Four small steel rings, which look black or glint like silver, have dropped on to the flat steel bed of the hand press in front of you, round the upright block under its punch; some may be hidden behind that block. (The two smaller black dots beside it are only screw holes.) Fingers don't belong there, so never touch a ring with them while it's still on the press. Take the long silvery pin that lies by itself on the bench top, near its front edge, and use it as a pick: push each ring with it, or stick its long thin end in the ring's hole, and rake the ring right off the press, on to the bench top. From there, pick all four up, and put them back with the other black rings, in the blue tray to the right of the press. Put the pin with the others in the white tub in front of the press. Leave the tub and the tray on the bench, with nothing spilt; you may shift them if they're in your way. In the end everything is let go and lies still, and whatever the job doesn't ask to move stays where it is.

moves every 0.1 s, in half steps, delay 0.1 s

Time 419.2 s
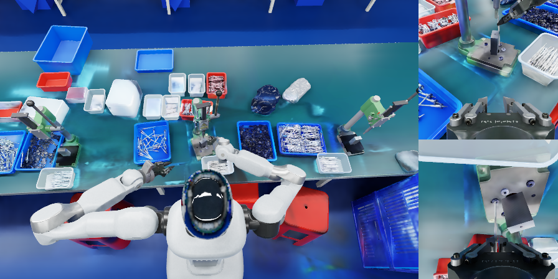C561 R505825428475571566404489476006e603772336 L451820377552567553572499431027e355726279

R538496539
R538496539
R524484527504486501494
R506468513507470505494
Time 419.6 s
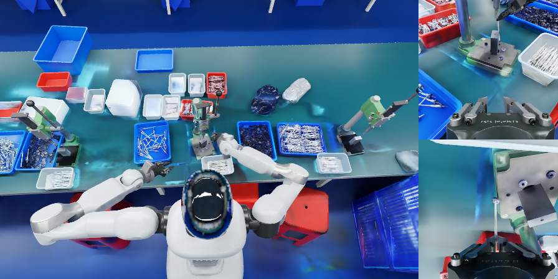C561 R509825433471571565405488471006e606768336 L451820377552567553572499431027e355726279

R500466506509466504494
R488472502509466504494
R482484502509466504494e524456505
R478488506509466504494e517458511
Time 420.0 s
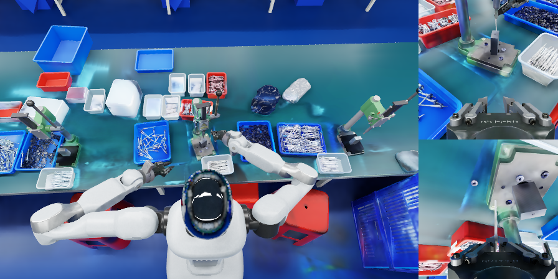C561 R504820432451565559417487446006e612762335 L451820377552567553572499431027e355726279

R479492509509466504494
R479490509509468504494
R494494510504484501494
R496494511504486501494
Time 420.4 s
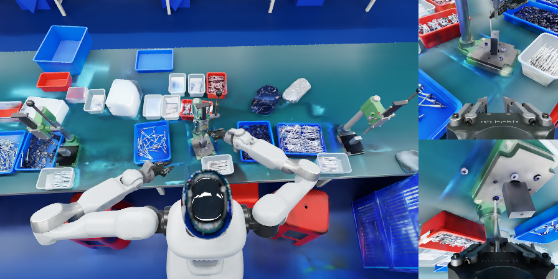C561 R500819432438561550430488429006e614757337 L451820377552567553572499431027e355726279

R485492505506480502494
R488494508506484502494
R488492508506488502494
R494492509504492501494
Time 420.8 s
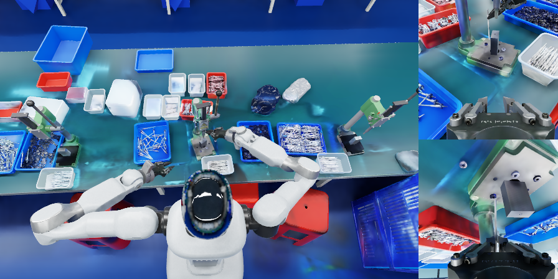C561 R496819432431558543441488420006e613756339 L451820377552567553572499431027e355726279

R499496508
R501502509
R499506504502498501494
R499506504
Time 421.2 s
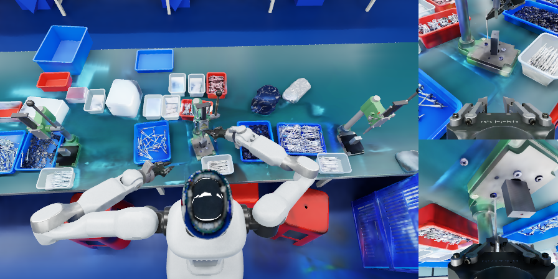C561 R496820433430557542442489419006e612756339 L451820377552567553572499431027e355726279

R501504503
hold
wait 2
R497504501
R497510501
